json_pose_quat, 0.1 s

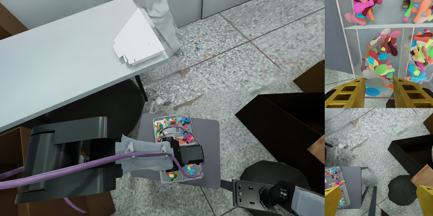R 278 -355 316, 49 -2 -87, 0 -100 2, 93. L 75 18 -76, -1 3 -100, 26 -96 -4, 31. Camera 51 0 561, 37 11 -92, 13 -99 -7
{"right": {"position": [0.278, -0.355, 0.316], "rotation": [0.009, 0.968, 0.001, 0.251], "gripper": 0.093}, "left": {"position": [0.075, 0.018, -0.076], "rotation": [0.018, -0.991, -0.133, 0.002], "gripper": 0.031}}

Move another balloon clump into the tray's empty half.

{"right": {"position": [0.277, -0.355, 0.317]}, "left": {"position": [0.053, 0.014, -0.074], "rotation": [0.005, -0.990, -0.143, -0.002], "gripper": 0.025}}
